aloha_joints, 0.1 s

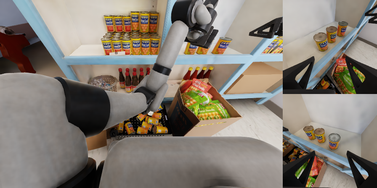R joints -61 84 -32 -74 66 27 -57, 560 -487 143, 79 43 -44, 48 -88 0, 89. L joints -30 -34 -28 -109 16 89 14, 544 -212 107, 66 -60 -46, -67 -74 0, 89. Torso joints 21. Base. Camera 63 61 234, 70 -1 -72, -1 -100 1
[-0.523, -0.596, -0.489, -1.899, 0.272, 1.559, 0.248, 0.99, -1.059, 1.467, -0.552, -1.296, 1.149, 0.472, -0.989, 0.99, 0.021, 0.000, 0.000, 0.000]

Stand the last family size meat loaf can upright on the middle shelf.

done
